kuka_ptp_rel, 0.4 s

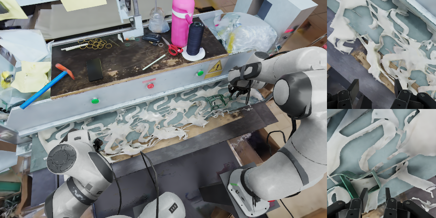R joints -1 18 -22 -130 10 148 -2, 494 -462 128, 0 -3 -100, -48 -88 2, 34. L joints 24 -39 6 -169 2 148 -13, 336 432 286, 30 11 -95, 64 -76 12, 64. Camera 79 181 1010, 46 -15 -88, -31 -95 0

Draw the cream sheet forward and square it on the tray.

R: PTP_REL {A1 -0.59, A2 1.21, A3 -4.01, A4 0.39, A5 2.89, A6 -0.16, A7 13.82}
R: GRIP(40.9)
L: PTP_REL {A1 4.99, A2 18.88, A3 0.79, A4 6.74, A5 -0.88, A6 6.21, A7 -10.56}
L: GRIP(51.6)
